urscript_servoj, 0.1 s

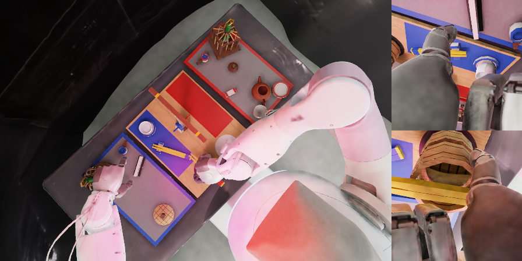R joints 120 -9 -49 117 -95 -2 -20, 301 51 108, 19 -9 -98, -44 -90 -1, 82, tips -59 -49 200, -60 -149 200, -25 -78 96, -5 -80 91, 13 -87 81. L joints 126 -46 -69 84 -83 -11 21, 498 288 151, 0 0 -100, 90 -44 0, 62, tips -54 60 199, -53 132 199, -27 76 99, -5 79 94, 13 84 84. Camera 381 40 1010, 6 -6 -100, -69 -73 0
servoj([2.0999, -0.1623, -0.8556, 2.0494, -1.6515, -0.0420, -0.3413]) # right
rq_move(36) # right
set_thumb([-0.059, -0.049, 0.200]) # right
set_index([-0.060, -0.149, 0.200]) # right
set_middle([-0.025, -0.078, 0.096]) # right
set_ring([-0.005, -0.080, 0.091]) # right
set_little([0.013, -0.087, 0.081]) # right
servoj([2.1998, -0.8030, -1.2032, 1.4657, -1.4560, -0.1847, 0.3586]) # left
rq_move(90) # left
set_thumb([-0.054, 0.060, 0.199]) # left
set_index([-0.053, 0.132, 0.199]) # left
set_middle([-0.027, 0.076, 0.099]) # left
set_ring([-0.005, 0.079, 0.094]) # left
set_little([0.013, 0.084, 0.084]) # left

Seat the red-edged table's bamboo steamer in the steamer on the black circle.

servoj([2.0737, -0.1522, -0.8692, 2.0335, -1.6673, -0.0543, -0.3525]) # right
rq_move(143) # right
rq_move(84) # left
set_thumb([-0.054, 0.061, 0.199]) # left
